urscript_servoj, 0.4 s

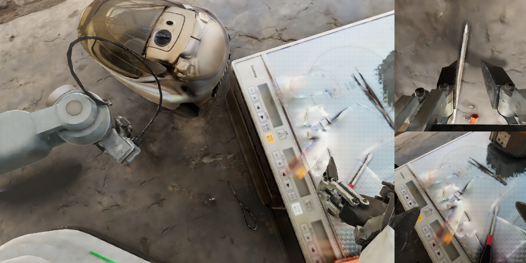R joints -42 -16 -41 141 84 10 33, 352 -320 382, 75 6 -66, 9 -100 0, 101. L joints 58 -58 16 -99 66 24 80, 288 163 74, 6 8 -99, -93 37 -3, 26. Camera 217 -133 864, 20 15 -97, 36 -93 -7
servoj([-0.7404, -0.2725, -0.7106, 2.4526, 1.4693, 0.1674, 0.5743]) # right
rq_move(1) # right
servoj([1.0086, -1.0155, 0.2796, -1.7302, 1.1593, 0.4225, 1.3896]) # left
rq_move(190) # left

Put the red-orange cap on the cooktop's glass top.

servoj([1.1342, -0.9580, 0.0626, -1.7562, 0.9744, 0.5148, 1.2614]) # left
rq_move(186) # left
